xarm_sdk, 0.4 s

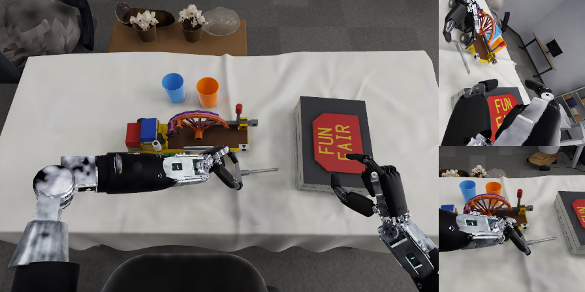R 321 -281 202, 77 60 -22, 51 -38 77, 43, tips 28 8 145, 17 73 142, 2 26 75, -14 30 76, -32 34 79. L 365 -73 52, -11 -65 -75, 97 11 -24, 59, tips -16 7 143, -6 88 138, 6 33 70, 22 35 69, 39 39 69. Camera 112 -23 772, 42 0 -91, -1 -100 0
right.set_servo_cartesian([321.4, -280.7, 201.8, 105.8, -37.0, 118.1])
right.set_gripper_position(372)
right.move_thumb(28.1, 8.3, 145.5)
right.move_index(16.9, 73.1, 142.4)
right.move_middle(1.8, 26.4, 74.8)
right.move_ring(-14.4, 29.6, 76.1)
right.move_little(-31.7, 33.7, 78.9)
left.set_servo_cartesian([365.2, -72.6, 52.2, -162.6, 37.8, 107.2])
left.set_gripper_position(478)
left.move_thumb(-15.8, 7.1, 142.6)
left.move_index(-6.1, 88.4, 137.7)
left.move_middle(5.7, 33.1, 69.6)
left.move_ring(22.1, 34.6, 68.6)
left.move_little(38.7, 38.7, 69.5)

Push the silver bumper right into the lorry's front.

right.set_gripper_position(432)
right.move_index(16.8, 72.4, 142.3)
right.move_middle(1.8, 26.4, 74.7)
left.set_servo_cartesian([369.3, -72.3, 66.5, -142.7, 33.2, 119.1])
left.set_gripper_position(108)
left.move_thumb(-15.8, 6.3, 142.6)
left.move_index(-6.2, 89.0, 137.7)
